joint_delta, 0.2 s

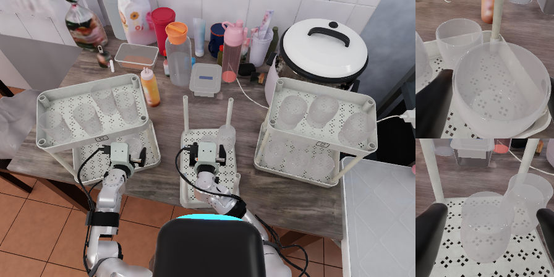R joints -45 -5 35 5 46 34 -63, 411 -8 153, 95 -7 -31, -7 -100 2, 71. L joints -25 36 0 12 -34 33 -6, 417 243 119, 91 -8 -40, -8 -100 1, 68. Camera -4 6 907, 51 -1 -86, 1 -100 2

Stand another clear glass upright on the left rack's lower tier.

R502501500500499499498501 L500500500500500500500487
